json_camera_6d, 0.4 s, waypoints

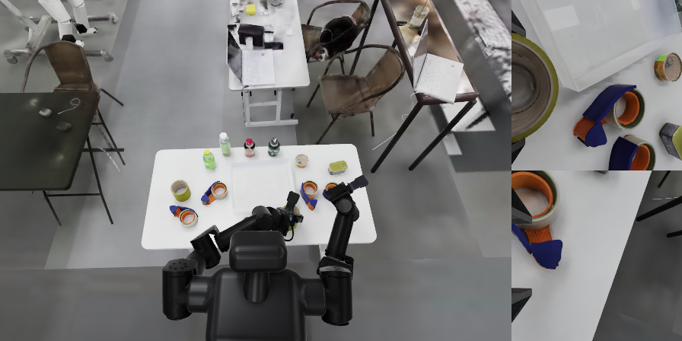R 446 143 1466, 39 24 89, 42 81 -41, 64. L 169 207 1427, 25 -5 97, 92 32 -22, 90. Camera 1474, -2 -49 -87
{"right": {"position": [0.446, 0.143, 1.466], "rotation": [0.818, -0.531, -0.221, 0.418, 0.813, -0.405], "gripper": 0.064}, "left": {"position": [0.169, 0.207, 1.427], "rotation": [0.294, -0.947, -0.128, 0.923, 0.316, -0.217], "gripper": 0.090}}

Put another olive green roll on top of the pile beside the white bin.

{"right": {"position": [0.464, 0.134, 1.480], "rotation": [0.894, -0.355, -0.273, 0.201, 0.863, -0.463], "gripper": 0.064}, "left": {"position": [0.172, 0.207, 1.438], "rotation": [0.297, -0.945, -0.133, 0.926, 0.319, -0.200], "gripper": 0.049}}
